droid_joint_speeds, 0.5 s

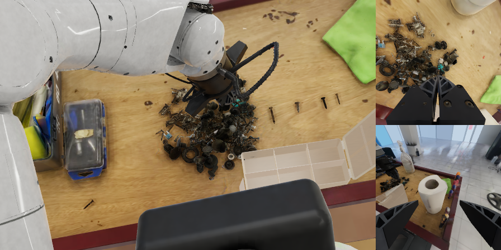R joints 12 56 -7 -129 55 31 48, 262 -408 232, 76 31 -58, 39 -92 2, 89. L joints 150 90 -122 -91 128 2 32, 411 -17 56, 4 -19 -98, 65 -74 17, 2. Camera -3 -14 869, 42 9 -90, -13 -98 -16

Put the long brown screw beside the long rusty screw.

[0.00, 0.00, 0.00, 0.00, 0.00, 0.00, 0.00, 0.01, 0.20, 0.58, -0.21, 0.58, 0.65, 0.61, 0.43, 1.00]
